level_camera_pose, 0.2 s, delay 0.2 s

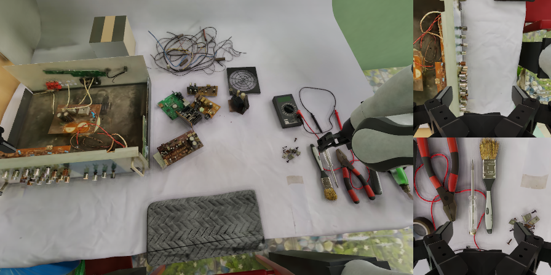R 397 622 263, 0 100 -1, -99 0 -11, 85. L -410 424 129, -1 100 -4, 11 -4 -99, 85. Camera 723, 0 90 43, 100 0 0
R599655316500600499401500489085 L397606282499600496511496401085

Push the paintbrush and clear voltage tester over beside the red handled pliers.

R599656316500600499401500489085
